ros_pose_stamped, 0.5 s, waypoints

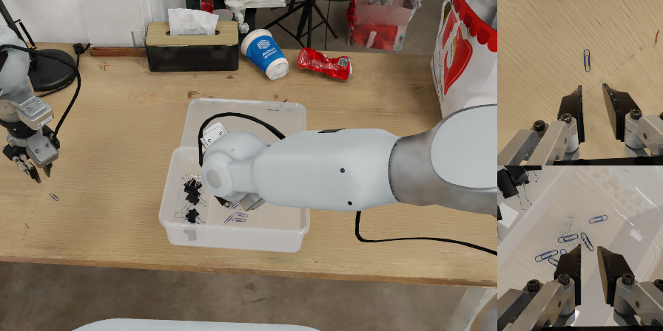R 633 10 68, 50 -1 -86, 53 -79 32, 17. L 664 407 58, 5 7 -100, -78 63 0, 18. Camera 8 -15 865, 66 1 -75, 4 -100 1
right_pose: {position: {x: 0.6330, y: 0.0097, z: 0.0677}, orientation: {x: 0.913, y: 0.314, z: 0.244, w: 0.091}}
right_gripper: {position: 0.0174}
left_pose: {position: {x: 0.6640, y: 0.4071, z: 0.0576}, orientation: {x: -0.431, y: 0.901, z: 0.020, w: 0.038}}
left_gripper: {position: 0.0180}

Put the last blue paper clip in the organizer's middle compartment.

right_pose: {position: {x: 0.6279, y: -0.0069, z: 0.1256}, orientation: {x: 0.925, y: 0.265, z: 0.265, w: 0.071}}
right_gripper: {position: 0.0249}
left_pose: {position: {x: 0.6643, y: 0.4072, z: 0.0576}, orientation: {x: -0.431, y: 0.901, z: 0.020, w: 0.038}}
left_gripper: {position: 0.0183}
